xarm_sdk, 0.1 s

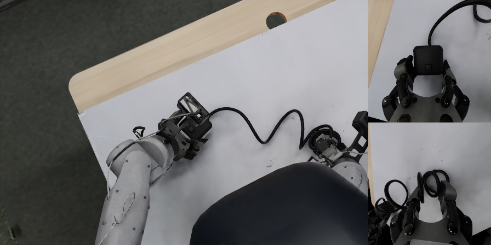R 224 -325 39, 50 -25 -83, -83 -42 -37, 41. L 385 -54 39, 21 -62 -76, -94 -33 0, 66. Camera 179 62 1340, 17 -8 -98, -42 -91 0
right.set_servo_cartesian([223.7, -325.0, 39.3, -155.9, -24.3, -73.6])
right.set_gripper_position(290)
left.set_servo_cartesian([385.3, -54.1, 38.6, 180.0, -40.9, -70.8])
left.set_gripper_position(463)

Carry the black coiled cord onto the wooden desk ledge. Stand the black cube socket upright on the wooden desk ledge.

right.set_servo_cartesian([223.6, -325.2, 39.3, -155.9, -24.4, -73.6])
right.set_gripper_position(0)
left.set_servo_cartesian([385.7, -54.1, 38.5, 179.9, -40.8, -70.8])
left.set_gripper_position(174)
